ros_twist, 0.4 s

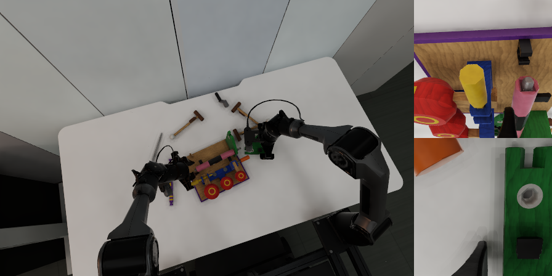R 364 -188 14, -2 0 -100, 94 -34 -2, 99. L 351 119 83, 6 -54 -84, 99 12 -1, 36. Camera 197 119 916, 29 -10 -95, -33 -94 0

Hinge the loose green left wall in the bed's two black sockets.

right_twist: {linear: {x: 0.000, y: 0.003, z: 0.000}, angular: {x: 0.01, y: 0.00, z: 0.00}}
right_gripper: {position: 0.095}
left_twist: {linear: {x: 0.000, y: 0.000, z: 0.000}, angular: {x: 0.00, y: 0.00, z: 0.00}}
left_gripper: {position: 0.036}
